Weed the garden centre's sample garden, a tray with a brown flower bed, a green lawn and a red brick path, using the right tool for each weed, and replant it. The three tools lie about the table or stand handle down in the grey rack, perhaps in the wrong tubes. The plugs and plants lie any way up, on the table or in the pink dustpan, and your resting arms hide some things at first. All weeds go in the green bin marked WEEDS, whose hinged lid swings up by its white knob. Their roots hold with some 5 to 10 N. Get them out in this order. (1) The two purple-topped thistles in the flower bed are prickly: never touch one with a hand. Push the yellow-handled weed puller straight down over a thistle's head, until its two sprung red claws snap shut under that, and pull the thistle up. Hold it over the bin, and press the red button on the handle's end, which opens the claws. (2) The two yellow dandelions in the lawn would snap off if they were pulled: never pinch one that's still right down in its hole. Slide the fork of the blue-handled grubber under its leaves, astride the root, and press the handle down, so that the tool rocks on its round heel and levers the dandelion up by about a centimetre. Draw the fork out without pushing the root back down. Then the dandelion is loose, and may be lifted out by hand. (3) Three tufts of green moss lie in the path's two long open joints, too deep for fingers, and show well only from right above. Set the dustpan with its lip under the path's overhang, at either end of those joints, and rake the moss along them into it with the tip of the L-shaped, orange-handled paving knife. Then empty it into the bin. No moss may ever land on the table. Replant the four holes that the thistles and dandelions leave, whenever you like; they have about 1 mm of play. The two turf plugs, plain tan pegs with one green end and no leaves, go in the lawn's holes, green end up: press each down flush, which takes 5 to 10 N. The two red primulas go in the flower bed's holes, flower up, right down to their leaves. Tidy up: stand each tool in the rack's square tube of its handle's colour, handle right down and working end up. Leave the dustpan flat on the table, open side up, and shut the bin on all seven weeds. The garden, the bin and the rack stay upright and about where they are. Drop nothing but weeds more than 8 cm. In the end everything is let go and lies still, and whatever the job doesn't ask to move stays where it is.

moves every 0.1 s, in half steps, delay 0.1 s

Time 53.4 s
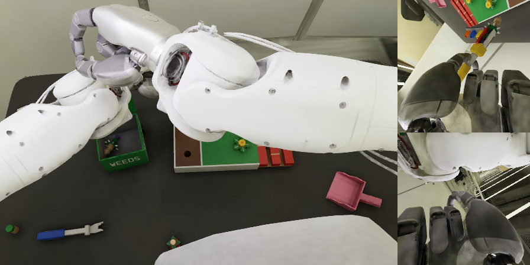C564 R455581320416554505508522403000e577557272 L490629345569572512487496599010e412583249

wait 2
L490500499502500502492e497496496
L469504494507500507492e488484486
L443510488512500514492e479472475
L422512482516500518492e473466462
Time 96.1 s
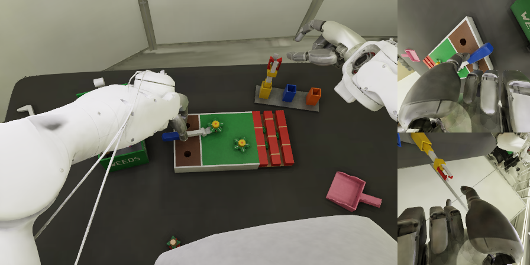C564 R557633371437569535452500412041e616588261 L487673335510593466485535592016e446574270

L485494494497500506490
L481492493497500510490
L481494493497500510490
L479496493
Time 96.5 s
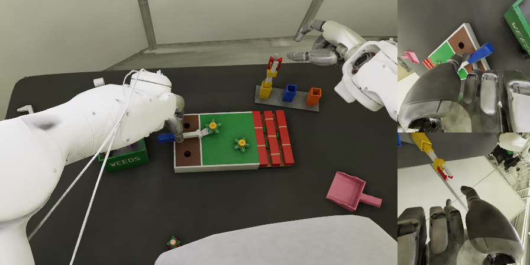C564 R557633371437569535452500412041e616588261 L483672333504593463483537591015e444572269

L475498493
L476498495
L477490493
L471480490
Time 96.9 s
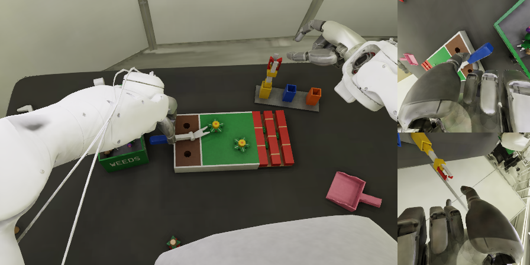C564 R557633371437569535452500412041e616588261 L477671331504593463482537591015e441569267

L480452495
L494428499
L498436502
L498450502
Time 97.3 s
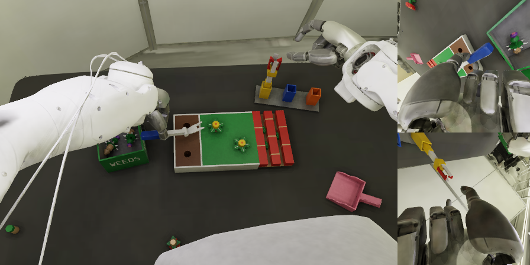C564 R557633371437569535452500412041e616588261 L475659331504593463483537591015e437564264

L500474500
L502494500
hold
hold
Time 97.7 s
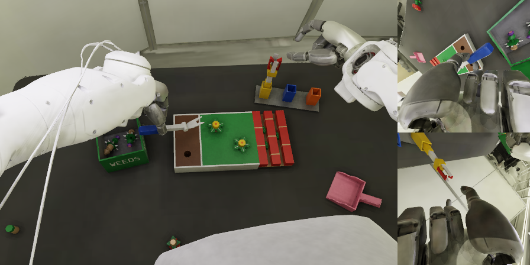C564 R557633371437569535452500412041e616588261 L475655330502593463482537591015e438559263

hold
L500476500497502508490
L500452500496506514490
L502450502498506512490
L500460502499506510490
L500478502
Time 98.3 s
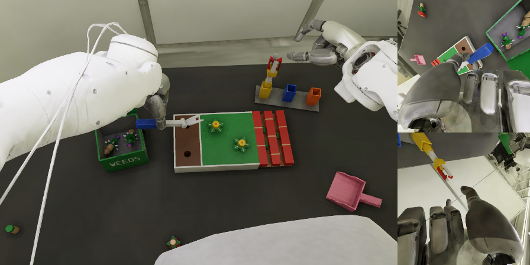C564 R557633371437569535452500412041e616588261 L475647331494592461483537591015e439556263

L500494500
hold
hold
hold
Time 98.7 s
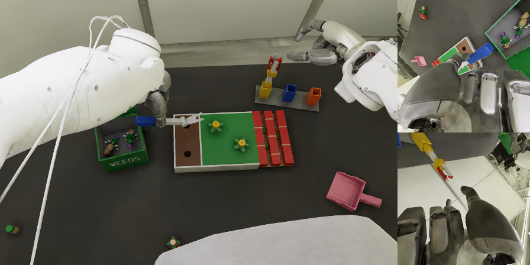C564 R557633371437569535452500412041e616588261 L476646331493592461483537591015e443558264

hold
L520526501499504508490e520520517
L571586493497516526490e567564545
L616626475494524533490e600598555
L605602467495520524490e582586537
L549544482499508510490e535538513
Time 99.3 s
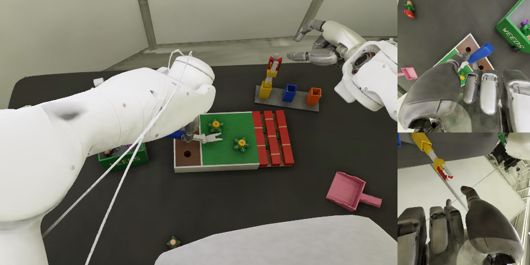C564 R557633371437569535452500412041e616588261 L494666327471587461488537592015e453568270

L508508497
hold
hold
hold
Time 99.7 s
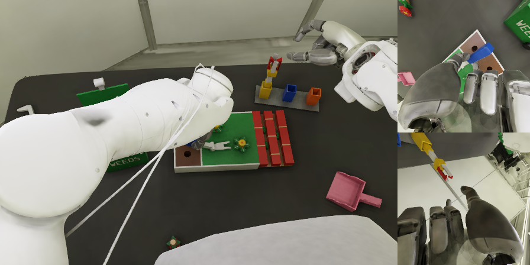C564 R557633371437569535452500412041e616588261 L495667327470587462488536592015e457572271

L506508499
L510516499500500498490
L516512500
L522504501
L524502501e530492502
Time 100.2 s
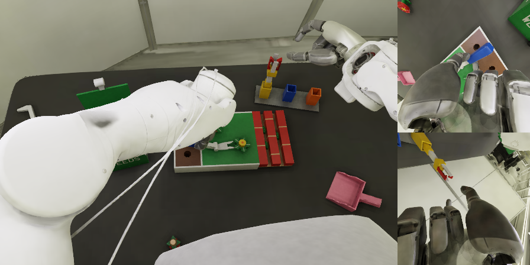C564 R557633371437569535452500412041e616588261 L499669327471588462488536593015e459573272

L522500501e530490500
L526500501500500498490
L524502503
L522502503
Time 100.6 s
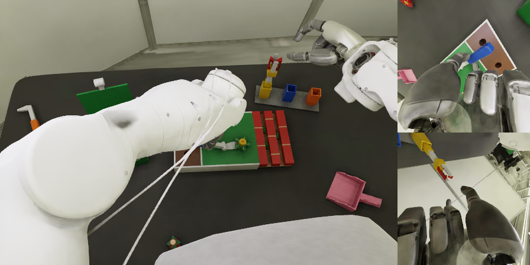C564 R557633371437569535452500412041e616588261 L503669328471588462488536592015e464573272

L524500501
L512504500501500492490
L500508498502500484490
L496510499503500480490
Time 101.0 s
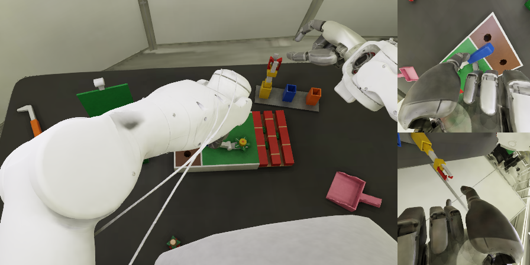C564 R557633371437569535452500412041e616588261 L505670328476590463490536593015e463574272

L498510500503500480490
L498510500503500480490e474496497
L498510498501500480490
L498508498501500480490
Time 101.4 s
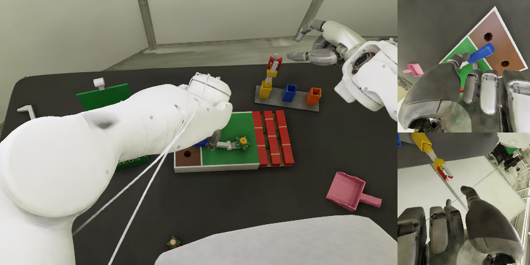C564 R557633371437569535452500412041e616588261 L504672328489593464495535593015e456574272

L496510497503500480490
L496508497502500482490
L496506499500500486490
L490500499501502496490
